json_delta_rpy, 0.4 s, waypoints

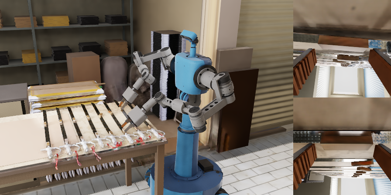R 452 -222 23, 64 0 -76, -1 100 0, 60. L 532 146 30, 78 0 -63, -2 100 -4, 55. Camera 950 1673 806, -32 -88 -34, -94 35 0

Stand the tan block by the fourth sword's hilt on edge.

{"right": {"position": {"x": 8.0, "y": 2.9, "z": 11.1}, "rotation": {"roll": -0.5, "pitch": 0.6, "yaw": 1.5}, "grip": 0.85}, "left": {"position": {"x": 8.3, "y": 1.9, "z": 14.3}, "rotation": {"roll": -7.6, "pitch": 5.3, "yaw": 4.3}, "grip": 0.80}}
